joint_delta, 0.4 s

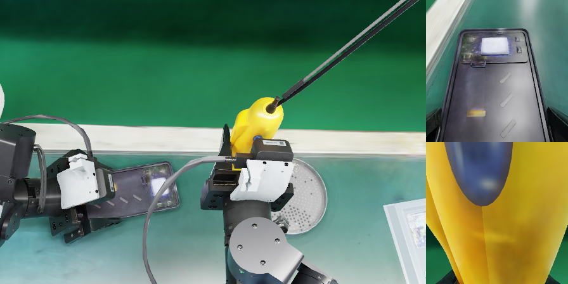R joints 52 37 15 13 53 10, 247 -130 225, 100 -2 -10, -2 -100 -4, 39. L joints -14 96 19 22 49 49, 228 42 17, 18 -82 -54, -98 -20 -3, 80. Camera -6 12 865, 35 -15 -92, -4 -99 15

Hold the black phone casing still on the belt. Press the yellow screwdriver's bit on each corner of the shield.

R506505490501523511461 L498538479538529501459
